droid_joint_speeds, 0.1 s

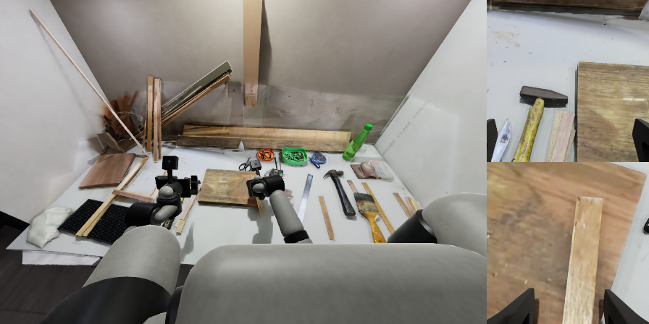R joints 18 -7 -25 -109 -12 63 5, 507 9 55, 57 16 -81, 26 -97 -1, 43. L joints 40 40 26 -149 45 41 11, 448 285 191, 87 -1 -49, 0 -100 0, 89. Torso joints 708. Base. Camera 65 62 672, 70 0 -72, 0 -100 0

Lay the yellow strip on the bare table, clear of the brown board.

[0.00, 0.00, 0.03, 0.07, 0.00, -0.07, 0.00, 0.52, 0.00, 0.00, 0.00, 0.00, 0.00, 0.00, 0.00, 0.01, 0.000, 0.000, 0.000, 0.00]
